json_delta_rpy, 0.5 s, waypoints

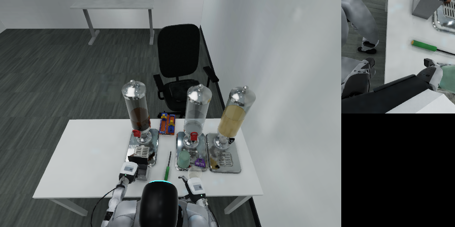R 180 -85 99, 16 61 -78, 97 6 24, 96, tips 12 79 173, 12 197 176, -1 112 104, -22 117 102, -41 127 102. L 253 183 68, 5 -27 -96, 100 -6 7, 2, tips 13 122 158, 19 146 170, 17 112 102, 38 117 97, 57 126 93. Camera -128 -36 1108, 65 2 -76, 4 -100 0

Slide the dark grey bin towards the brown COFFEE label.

{"right": {"position": {"x": 0.0, "y": -0.1, "z": 0.0}}, "left": {"position": {"x": 2.6, "y": 12.5, "z": -1.0}, "rotation": {"roll": 0.2, "pitch": -0.5, "yaw": 0.8}, "grip": 0.00, "index": {"index_x": 0.0, "index_y": -0.2, "index_z": -0.1}}}
